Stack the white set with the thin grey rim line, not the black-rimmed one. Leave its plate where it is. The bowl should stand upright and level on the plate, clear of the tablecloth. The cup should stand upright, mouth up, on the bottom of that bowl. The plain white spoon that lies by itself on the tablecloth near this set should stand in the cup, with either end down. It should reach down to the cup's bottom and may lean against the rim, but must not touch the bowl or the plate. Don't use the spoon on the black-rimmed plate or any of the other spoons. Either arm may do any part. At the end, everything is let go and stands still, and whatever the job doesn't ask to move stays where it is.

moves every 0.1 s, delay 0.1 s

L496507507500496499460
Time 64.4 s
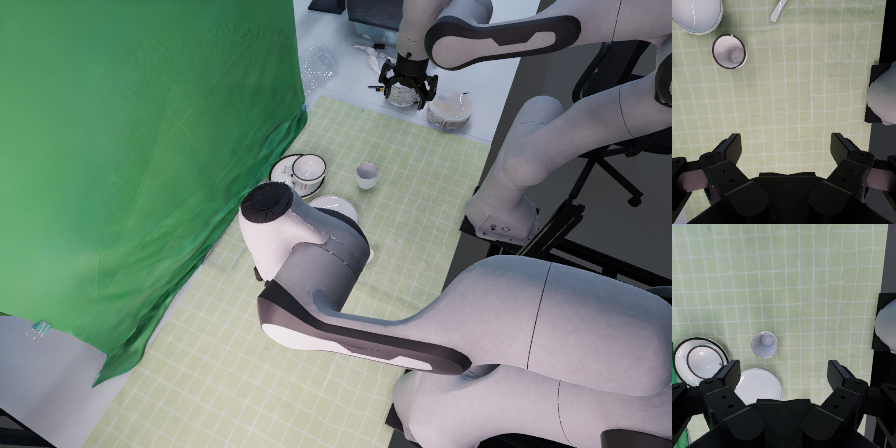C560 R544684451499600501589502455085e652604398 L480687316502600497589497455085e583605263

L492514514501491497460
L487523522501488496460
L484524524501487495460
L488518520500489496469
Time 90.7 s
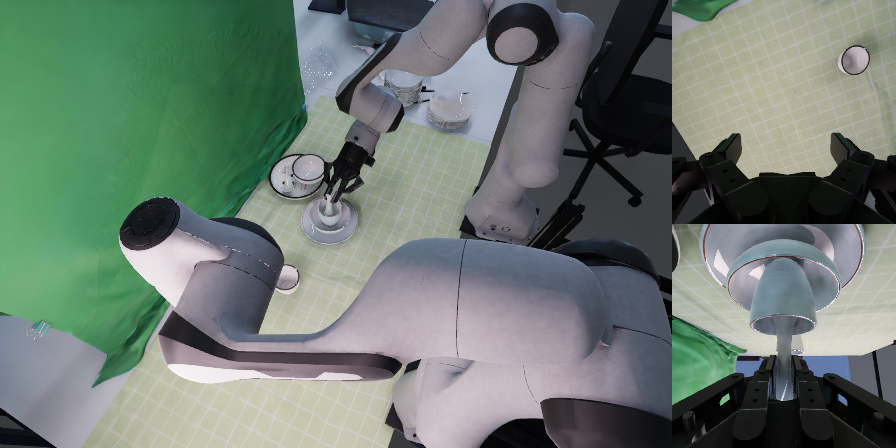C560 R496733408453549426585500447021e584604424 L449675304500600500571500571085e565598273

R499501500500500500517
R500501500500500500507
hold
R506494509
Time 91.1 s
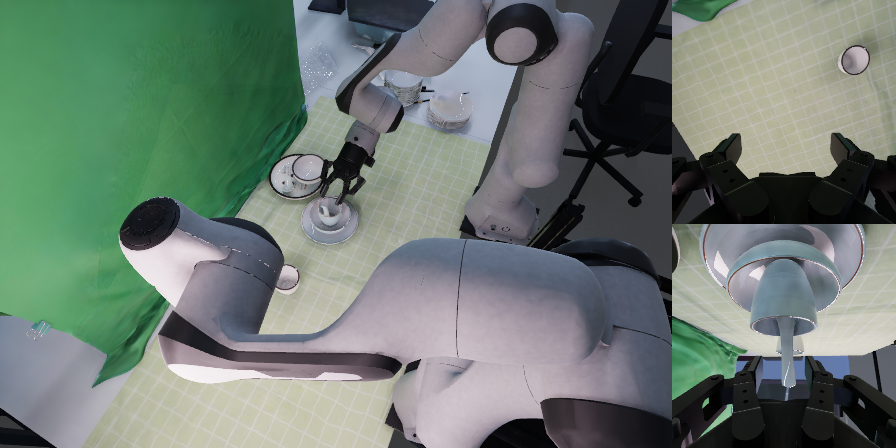C560 R496734408453549426584500446042e584604424 L449675304500600500571500571085e565598273

R511486518
R518470528499500500540
R521459529499499500540
R517460521500499500539
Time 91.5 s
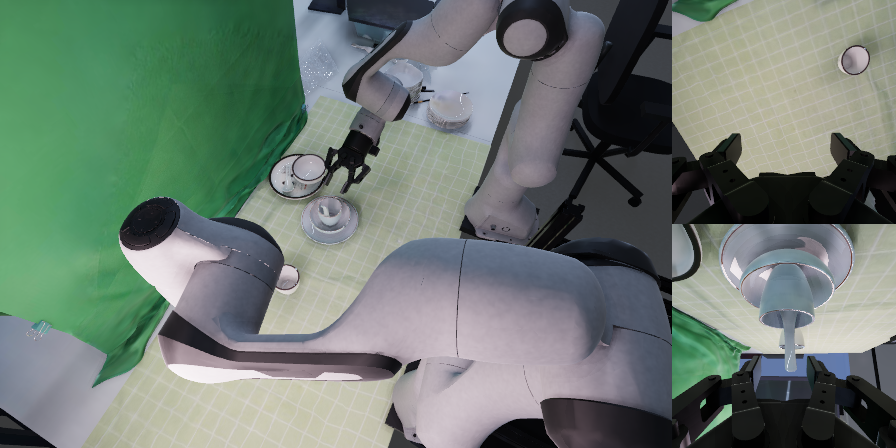C560 R499729415453549427584500446046e589602425 L449675304500600500571500571085e565598273

R512465512500499499530
R506484502499499499520
R503496500499500499511
R502503500
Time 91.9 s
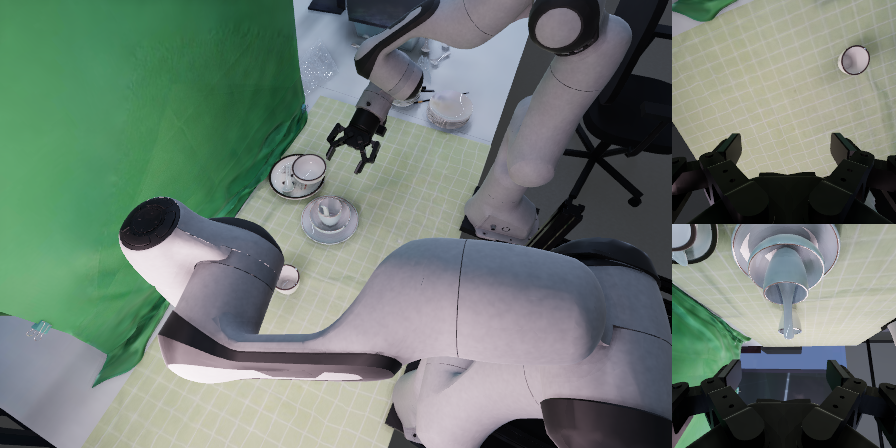C560 R503715421453549426585500447084e602598423 L449675304500600500571500571085e565598273

hold
hold
hold
hold
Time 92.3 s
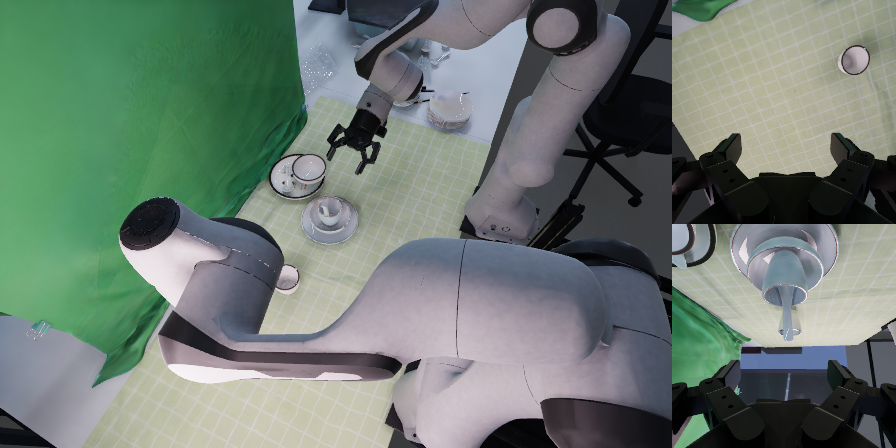C560 R503716421453549426584500446085e601598423 L449675304500600500571500571085e565598273

hold
hold
hold
hold
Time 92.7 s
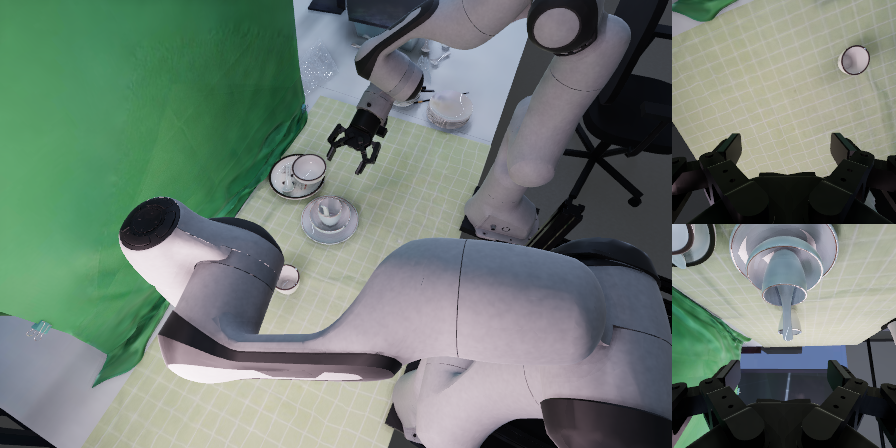C560 R503715421453549426584500446085e602598423 L449675304500600500571500571085e565598273

hold
hold
hold
hold
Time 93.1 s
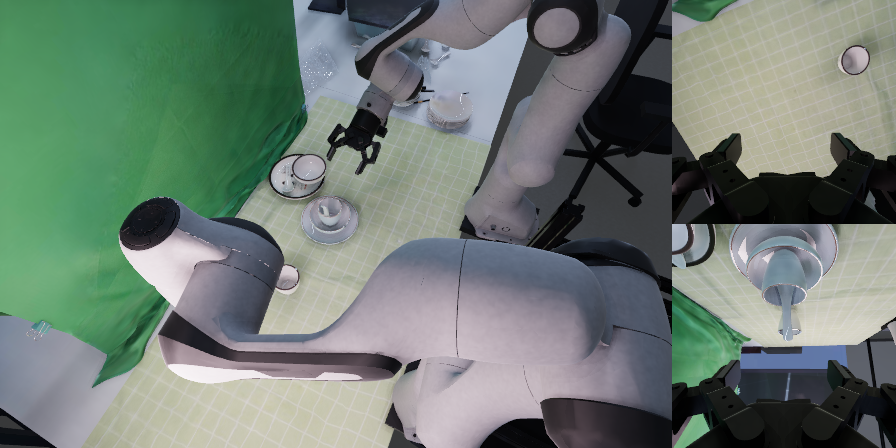C560 R503715421453548426584500446085e602598423 L449675304500600500571500571085e565598273

hold
hold
hold
hold
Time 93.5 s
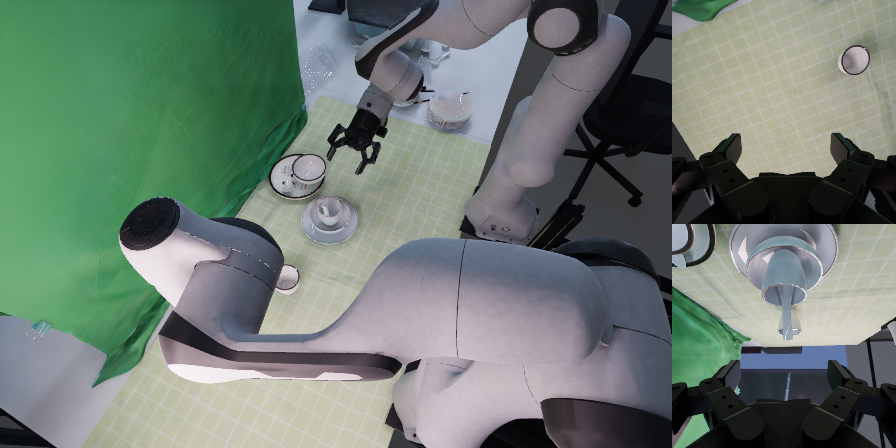C560 R503715421453548426584500446085e602598423 L449675304500600500571500571085e565598273

done
